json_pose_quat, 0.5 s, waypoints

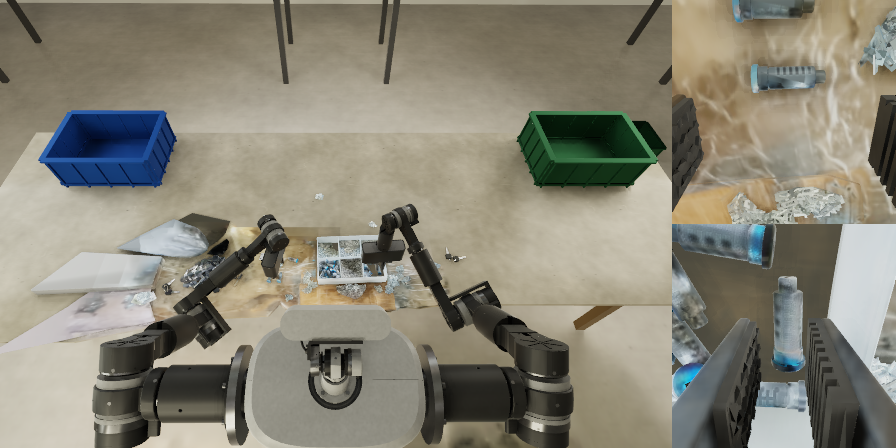R 520 -170 44, 0 0 -100, 10 -100 0, 16. L 494 200 76, -1 0 -100, 98 -17 -1, 56. Camera -146 1 1275, 57 -1 -82, 0 -100 1
{"right": {"position": [0.520, -0.170, 0.044], "rotation": [0.000, 0.999, 0.049, 0.000], "gripper": 0.016}, "left": {"position": [0.494, 0.200, 0.076], "rotation": [0.004, -0.766, -0.643, 0.001], "gripper": 0.056}}

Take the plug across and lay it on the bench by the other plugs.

{"right": {"position": [0.524, -0.171, 0.021], "rotation": [-0.004, 0.999, 0.053, 0.000]}, "left": {"position": [0.494, 0.201, 0.076], "gripper": 0.055}}
